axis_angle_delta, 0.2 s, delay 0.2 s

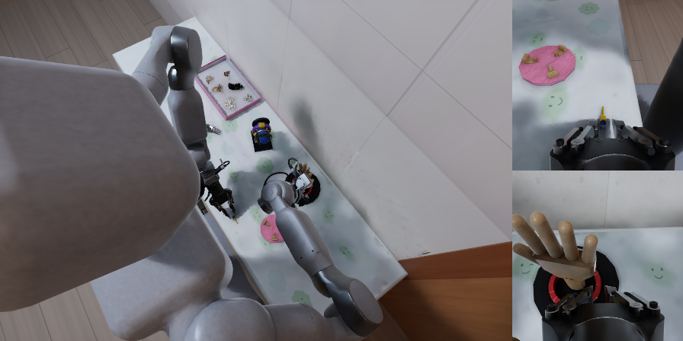R 451 -8 55, 52 0 -86, -1 -100 0, 16. L 169 84 15, 1 -70 -72, -100 -1 0, 19. Camera 107 -174 1105, 21 31 -93, 83 -56 0

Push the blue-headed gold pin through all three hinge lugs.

right position: 0.0 0.0 0.0; gripper: 1.6
left position: 0.2 -0.6 -0.6; rotation: -0.04 -0.87 0.49 0.2; gripper: 1.9
